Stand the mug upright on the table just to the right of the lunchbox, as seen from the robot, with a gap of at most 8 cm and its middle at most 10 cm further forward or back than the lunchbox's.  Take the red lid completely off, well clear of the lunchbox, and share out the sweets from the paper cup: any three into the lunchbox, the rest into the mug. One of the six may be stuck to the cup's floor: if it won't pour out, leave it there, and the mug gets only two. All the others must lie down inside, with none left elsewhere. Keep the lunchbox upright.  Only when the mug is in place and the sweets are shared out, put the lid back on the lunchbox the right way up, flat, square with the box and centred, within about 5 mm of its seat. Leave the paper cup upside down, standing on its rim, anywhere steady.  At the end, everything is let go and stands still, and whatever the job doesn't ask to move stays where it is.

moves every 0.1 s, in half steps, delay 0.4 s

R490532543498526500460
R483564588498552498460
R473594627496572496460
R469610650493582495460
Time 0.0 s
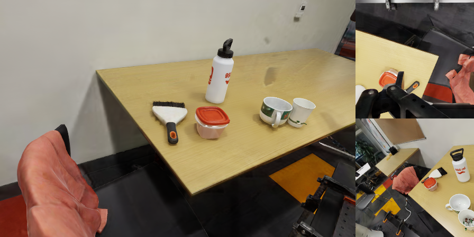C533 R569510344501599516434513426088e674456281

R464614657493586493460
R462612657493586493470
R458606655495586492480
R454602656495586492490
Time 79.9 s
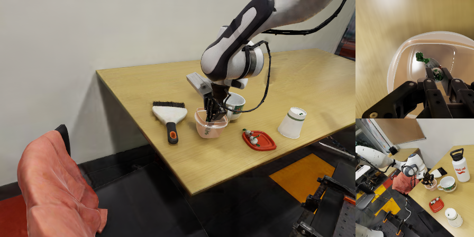C533 R546623440500600500465500594021e588481362

hold
hold
hold
R502498498
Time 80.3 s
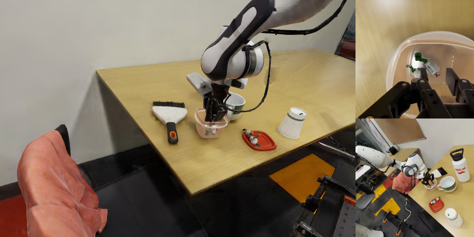C533 R546623440500600500465500594031e588481362

R502498498
R502498498
R502498498
R502498498
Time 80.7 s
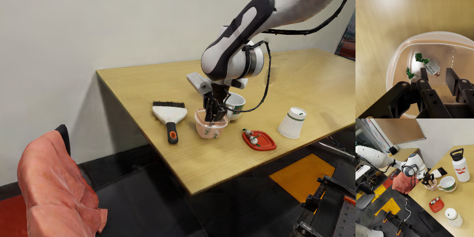C533 R546623440500600500466500594031e588481362

hold
hold
hold
hold
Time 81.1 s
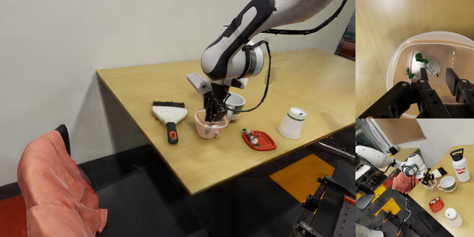C533 R546623440500600500466500594031e588481362

R502456500
R502414500
R520390500502484500509
R542380500502470498509
R582416494502446498508
R609454489500426498500
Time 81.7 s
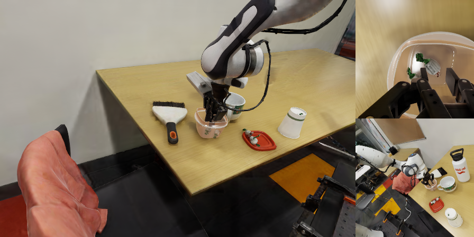C533 R546622440500600499466501594031e589480362

R629486487500414498500
R629502487500406500500
R622506489502404502500
R616502490502402504500
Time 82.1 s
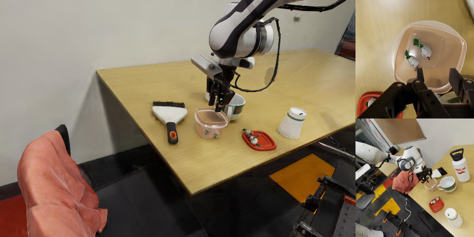C533 R550607442500600500452500588040e595471359

R614516490502414504500
R614530492504428504500
R608554493504450504500
R602574493504470502500
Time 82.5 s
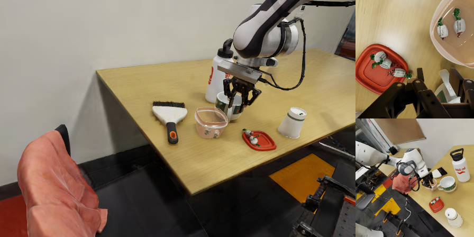C533 R569607442502600498419502558041e604466361

R566560495504482502500
R532544499506488501500
R506524501506490501500
R494512501506492501500
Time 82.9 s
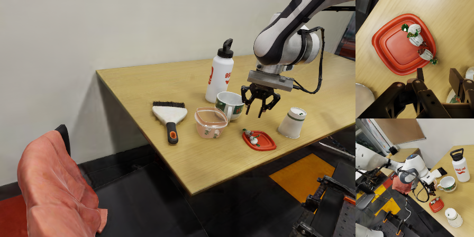C533 R587611442501600498405501530041e612464364

R496508502506492501500
R500508504506494501500
R502508504506494501500
R502508502504494502500
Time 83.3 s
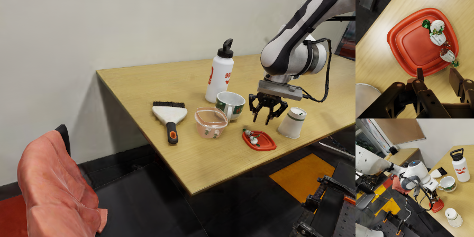C533 R594617441501600497404501527041e614466367

R502508502504494502500
R502508502504494502500
R504508502504494502500
R504508502504494502500
R504508502504496502500
R502508502
R502506502
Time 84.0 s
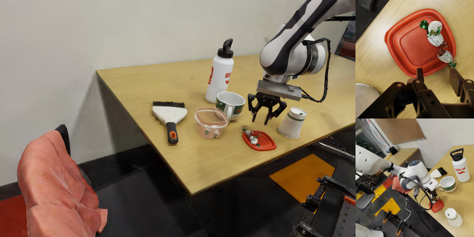C533 R593617441500600498403501526041e614466367

R502506502
R502506502
R502506502
R502506502
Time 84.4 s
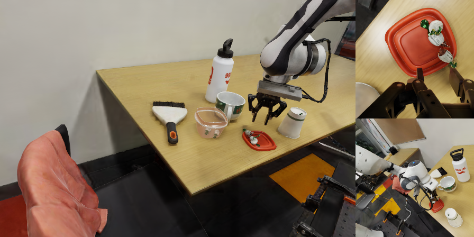C533 R593617442500600498403501525041e614466367

R502506500
R502506500
R500504500
hold
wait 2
